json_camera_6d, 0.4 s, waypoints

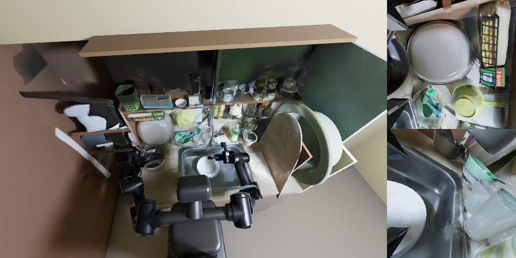R 142 251 1324, -80 12 59, 59 3 80, 107. L -358 171 1116, 20 -57 80, 98 16 -13, 107. Camera 1343, -1 -63 -78
{"right": {"position": [0.142, 0.251, 1.324], "rotation": [-0.080, -0.992, 0.096, 0.593, 0.030, 0.805], "gripper": 0.107}, "left": {"position": [-0.358, 0.171, 1.116], "rotation": [0.052, -0.804, -0.592, 0.979, 0.160, -0.130], "gripper": 0.107}}

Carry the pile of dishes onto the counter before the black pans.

{"right": {"position": [0.149, 0.284, 1.341], "rotation": [-0.147, -0.908, 0.391, 0.670, 0.200, 0.715], "gripper": 0.107}, "left": {"position": [-0.358, 0.171, 1.116], "rotation": [0.052, -0.804, -0.592, 0.979, 0.160, -0.130], "gripper": 0.107}}
